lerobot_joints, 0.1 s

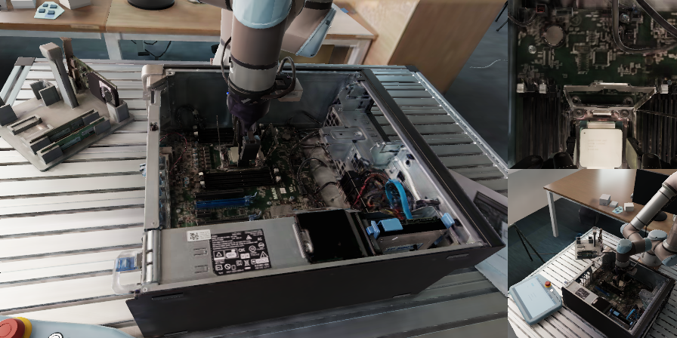R joints 58 -95 145 -139 -90 58, 335 -52 40, 0 1 -100, 100 0 0, 51. Camera 766 -171 493, -63 22 -75, 19 97 13
{"j1.pos": 58.0, "j2.pos": -95.3, "j3.pos": 144.7, "j4.pos": -139.1, "j5.pos": -90.3, "j6.pos": 58.3, "grip.pos": 60}

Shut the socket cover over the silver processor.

{"j1.pos": 57.8, "j2.pos": -98.4, "j3.pos": 143.2, "j4.pos": -134.4, "j5.pos": -90.3, "j6.pos": 58.1, "grip.pos": 55}
